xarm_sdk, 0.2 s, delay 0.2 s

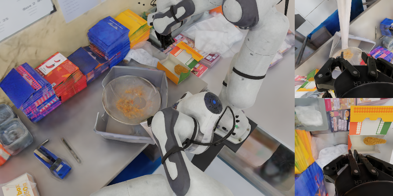R 463 -384 143, -1 -2 -100, -100 8 1, 13. L 148 25 230, 47 13 -88, 50 78 38, 62. Camera -115 354 1098, 37 -38 -85, -72 -69 0
right.set_servo_cartesian([463.3, -383.8, 142.6, 179.3, -1.5, -94.9])
right.set_gripper_position(124)
left.set_servo_cartesian([147.8, 24.7, 229.9, 156.6, 17.5, 140.2])
left.set_gripper_position(597)

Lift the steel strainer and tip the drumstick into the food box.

right.set_servo_cartesian([468.4, -388.8, 148.2, 179.4, -2.8, -93.9])
left.set_servo_cartesian([157.4, 24.0, 245.8, 154.1, 18.8, 139.4])
left.set_gripper_position(594)
